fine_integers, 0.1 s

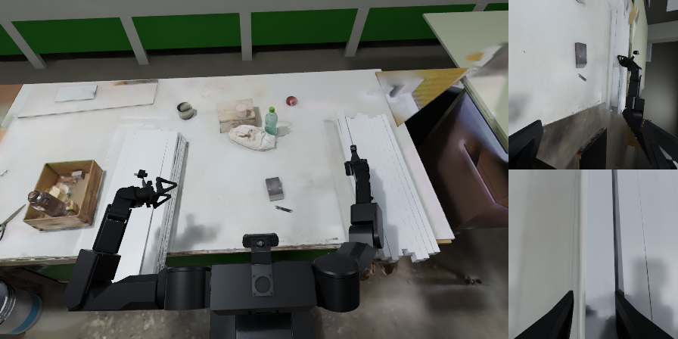R 611 -491 91, 60 -21 -77, -1 -97 25, 35. L 391 331 312, 38 -81 -45, 4 -47 88, 89. Camera -156 16 1273, 55 -1 -84, -4 -100 -2
61146,-49142,9124,27465,969,9198,3538,39058,33136,31161,20358,2885,3799,8922

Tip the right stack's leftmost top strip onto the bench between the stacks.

61341,-49324,10102,27330,1103,9482,3447,39074,33143,31146,20359,2889,3799,8984
